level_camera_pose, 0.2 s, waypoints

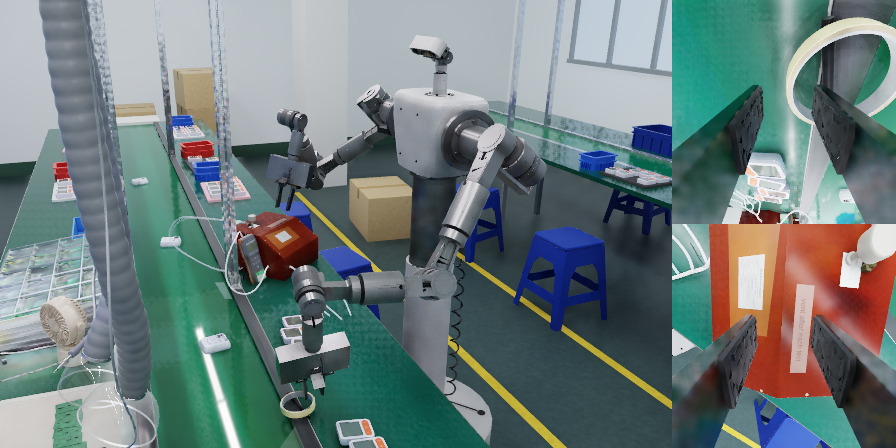R -195 716 2159, -22 97 -14, -89 -14 43, 37. L -55 897 1273, -2 93 36, -95 10 -29, 33. Camera 949, 0 34 94, 100 0 0
R451679790478597486411486543037 L486724568498593536405510471033

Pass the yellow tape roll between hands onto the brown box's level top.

R452678790478597486410486542037 L486725568499593536405510471032
